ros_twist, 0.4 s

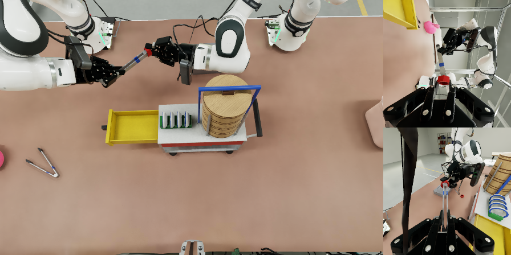R 370 -244 298, -44 68 -58, 84 54 0, 16. L 293 -139 316, -19 -98 0, 0 0 100, 32. Camera 829 27 933, -35 -2 -94, 0 100 -2

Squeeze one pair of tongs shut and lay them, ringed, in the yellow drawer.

right_twist: {linear: {x: -0.003, y: 0.002, z: 0.024}, angular: {x: -0.18, y: -0.13, z: 0.01}}
right_gripper: {position: 0.000}
left_twist: {linear: {x: 0.001, y: 0.000, z: -0.001}, angular: {x: 0.01, y: 0.00, z: 0.00}}
left_gripper: {position: 0.000}
